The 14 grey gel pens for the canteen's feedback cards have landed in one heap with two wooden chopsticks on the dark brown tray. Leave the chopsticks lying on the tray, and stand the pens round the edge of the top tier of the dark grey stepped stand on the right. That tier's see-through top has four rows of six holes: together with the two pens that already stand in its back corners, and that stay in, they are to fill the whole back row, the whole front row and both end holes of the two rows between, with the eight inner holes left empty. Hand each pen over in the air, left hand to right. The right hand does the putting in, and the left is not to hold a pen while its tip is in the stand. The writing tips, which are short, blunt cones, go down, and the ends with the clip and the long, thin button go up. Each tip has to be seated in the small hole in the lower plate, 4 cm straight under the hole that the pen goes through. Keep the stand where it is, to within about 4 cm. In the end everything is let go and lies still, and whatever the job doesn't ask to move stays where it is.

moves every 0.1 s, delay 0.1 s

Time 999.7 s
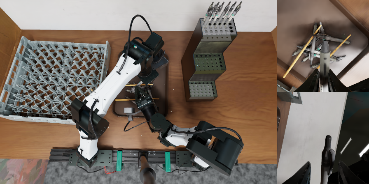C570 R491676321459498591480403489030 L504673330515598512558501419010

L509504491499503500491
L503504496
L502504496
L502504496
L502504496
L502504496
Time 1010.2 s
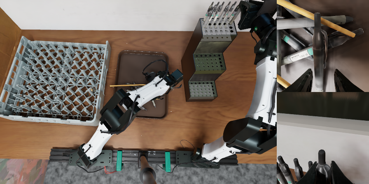C570 R585617378478518596597501522014 L510718327478596519590513541025

R500507502501499495490 L497508498
R500505501501499495490 L497505498
R500503501501499496490 L498503499
R501502500500500502490 L498503499
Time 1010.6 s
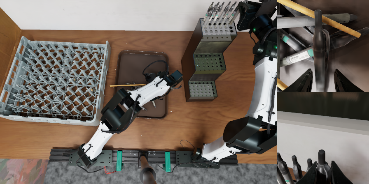C570 R585618379477518596597499523014 L510720327477596518590514541025

R501502500498502507490 L498503499
R501503500498502507490 L498503499
R501503500499501505490 L498503499
R501504499500500501490 L498502499
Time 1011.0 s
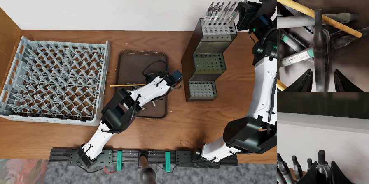C570 R585619379478518596597502522014 L510720327476596518590515541025

R500505499501500498490
R501506499
R501506500
R501505500
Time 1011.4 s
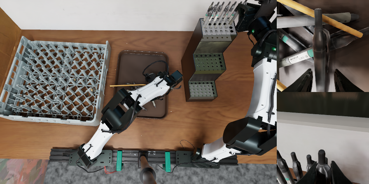C570 R585620378478518596598502522014 L510721327476596518590515541025

R500503500
hold
hold
hold
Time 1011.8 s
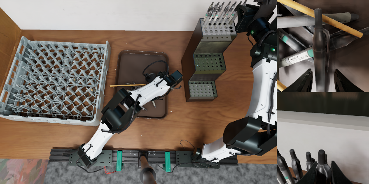C570 R585621378478518596598502522014 L510721327476596518590515541025

hold
hold
hold
R500504500 L499501499500500501476
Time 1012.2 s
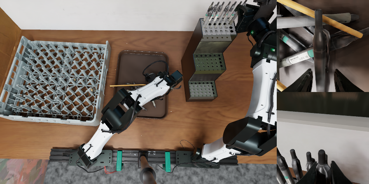C570 R585621378478518596598501522014 L510721327476595518590515541025

R500507500 L499501499500500501476
R500510500 L499501499500500501488
R500511500 L499501499500500501488
R500510500 L499492503503500501488
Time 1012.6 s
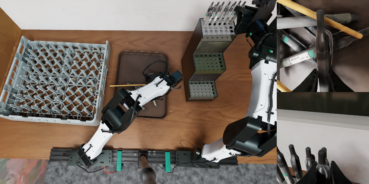C570 R585623378478517596598500522014 L510720327476595518590515541013

R500509500 L498483508506500501490
R500509500 L493483520506500501490
R500510500 L490484531505500499490
R500506500 L490474536505500498490
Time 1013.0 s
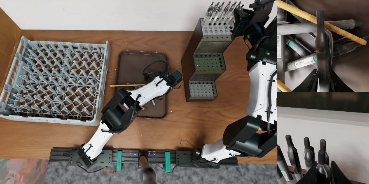C570 R585627378478517596598500522014 L507720329473594520590517541013

R500503500 L492464536504500497490
R500503500499500500514 L500450522503505497490
R500503500499500500505 L506441511503509496490
R500503500 L510442504503518493490
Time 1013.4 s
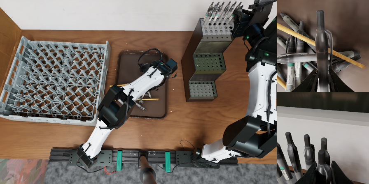C570 R585627378478517596598500522018 L502711336471594519589519541013

R500503500 L512441502504524490490
R502501488 L512438498504529488490
R504499476 L509442494502531488490
R502494462 L508449491501533489490
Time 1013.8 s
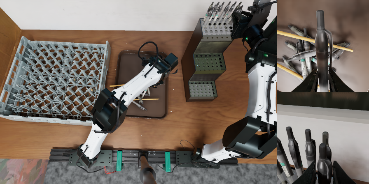C570 R585629377478518596598500522018 L503697336480595525597515522013

R501490454 L508453490500534490490
R491494452499497503504 L508453489499534490490
R485500454497496506500 L509452489500535489490
R475512462492494513500 L508451489500535489490
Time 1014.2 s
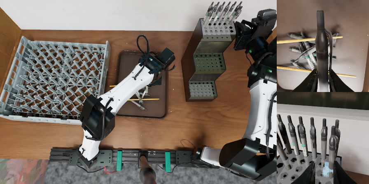C570 R583626362478518596598500522021 L504687334494596527599509491013

R468520470488493519500 L508449487500535489490
R462525475486492524500 L509448487500535488490
R457527477484491526500 L513443489502535486490
R455526477484490528505 L514438490503535484490
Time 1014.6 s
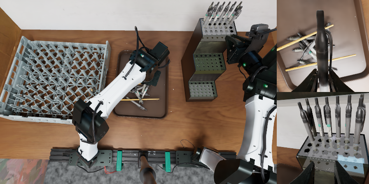C570 R573631350470524592595517527021 L502678331506598521592503461013

R454524477484490528505 L514436489504536484490
R454525477483490529500 L513448491505527485490
R453525476482490529500 L512462494505518487490
R454525476481491530500 L510473494504510490490
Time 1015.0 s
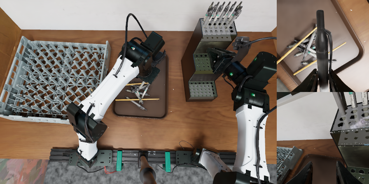C570 R558639342454527585584545531026 L503668329518597516578496437013

R454523476482491530500 L509474496504506491490
R454522476482491529505 L508474497504504492490
R454523476480491529505 L507474497504503492490
R455524476479491529500 L506478497503502493490
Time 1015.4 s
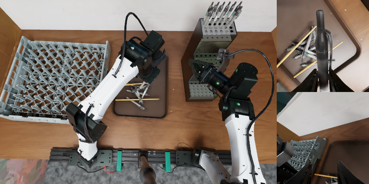C570 R542647334439525576566569530029 L505666329522596516574494433013

R456524476479491529500 L503485497502501495490
R457524479479492527500 L502491498501500497490
R457523483479492525500 L500497499
R460519500482495518500
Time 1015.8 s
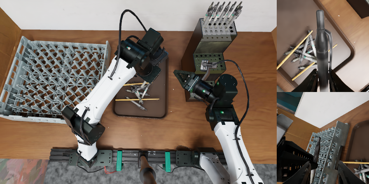C570 R527654327426517565542587526030 L506661328527595517572492432013

R463517515485499512500
R478515519488502507500
R492511514491504504500
R501503510495504502500
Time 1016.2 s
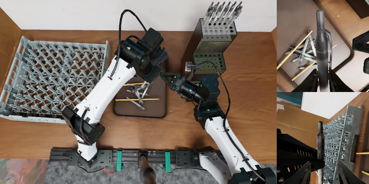C570 R515658327420515559530594518030 L506661328527595517572492432013

R501501508497503501500
R500501507498502501500
R500501506
R499500505
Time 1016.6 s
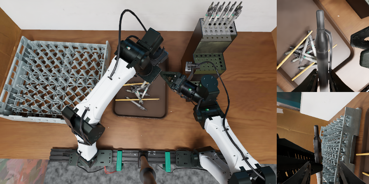C570 R516659328422515560530594515030 L506661328527595517572492432013

R499498504
R499496503
R500495502
R500494501
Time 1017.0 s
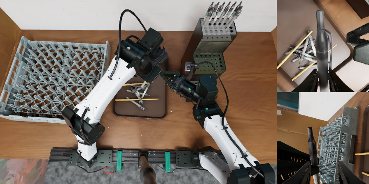C570 R516660329422516561529595512030 L506661328527595517572492432013

R500495501
R500497500
hold
hold
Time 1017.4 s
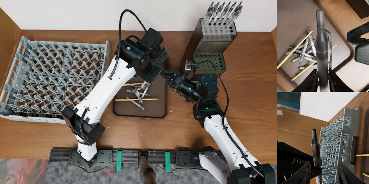C570 R515659329422515561529595513030 L506661328527595517573492432013

hold
L505502496500502500490
L510502492500504500490
L514503488500505501490
L518504485500507501490
L520505483500508501490
L520505483500507500490
L514506488500505500490
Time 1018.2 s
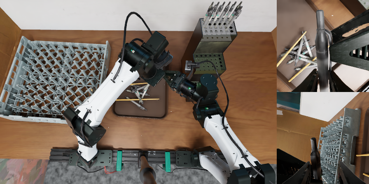C570 R515659329422515561529595513030 L510661324529594516569491428013

L509505492499503501490
L505504495
L505503496
L505503496
L505503496
L504503497
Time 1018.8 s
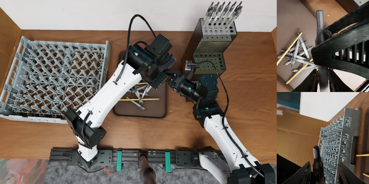C570 R515659329422515561529595513030 L512661322529594516567491426013

L503503498
L502503500
L501503501
L501502501
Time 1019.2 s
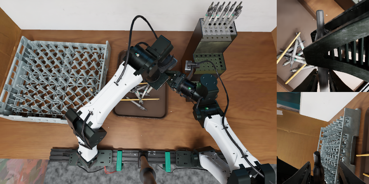C570 R515659329422515561529595513030 L513662321529595515566491426013

L501502501
L501502501
L501502502
L501502501
hold
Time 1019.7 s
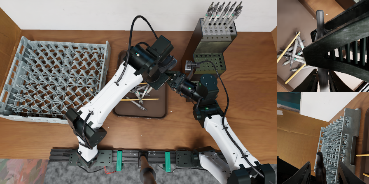C570 R515659329422515561529595514030 L513662321529595514566491426013

hold
hold
R500500500500500500470
R500500500500500500470
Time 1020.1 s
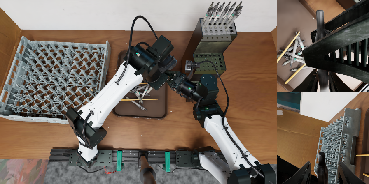C570 R515659329422515561529595514020 L513662321528595514566491426013

R500500500500500500491
R500501500499500500491
R500501500499500500491
L500500501501501500514
L500500501501500500513
L500500500500500500510
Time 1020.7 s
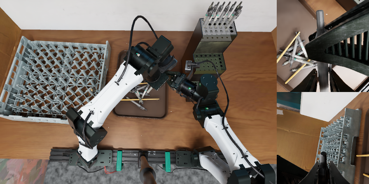C570 R515659329422515561529595514010 L513662321529595515566491426019

hold
hold
hold
L494483497500500500506
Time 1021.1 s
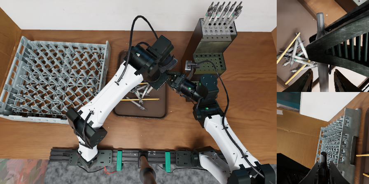C570 R515659329422515561529595514010 L513662322529595515566491426024

L489466494500500500506
R513487508506501493491 L492469497
R526475516511503486491 L497483502502500498500
R534459520520503480491 L498498502
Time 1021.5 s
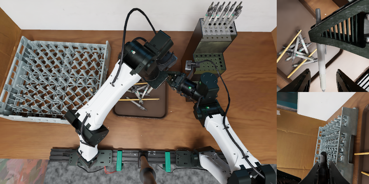C570 R517659330424519561533594511010 L511654319529594515566491426030

R533451519525501477491 L498500502
R529449516526500475491 L498500502
R527449515525500474491 L497500502
R528452517524500474491 L498500502
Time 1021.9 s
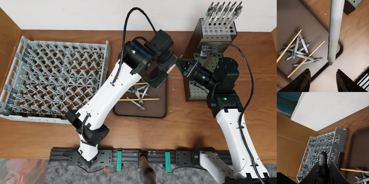C570 R528643337431523569552582525010 L511654319529595515566491426030

R530457521523501473491 L498500502
R532462523522502473491 L489520503501498501500
R533463523521503473491 L480539504502496501500
R535463524521503473491 L469554500502494503500
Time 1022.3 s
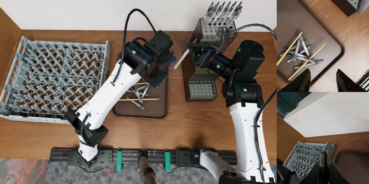C570 R538625342438524575570559539010 L511658321529594516567492426030

R536463524520504473491 L464551496502493504500
R536464525520504473491 L463548496503493503500
R536465525519504473491 L464549497504493503500
R534471528517504474491 L464552498503493504500
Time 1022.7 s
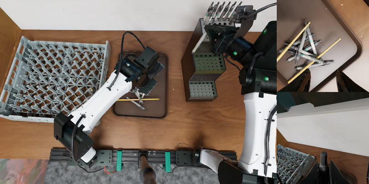C570 R549610348447521582584531545010 L502677322526595520572495430030

R532477531516504476491 L465553497503493504500
R523501542510502483491 L475534496502495503500
R515522551504502489491 L484514494501497502500
R509533550500501494491 L493498497
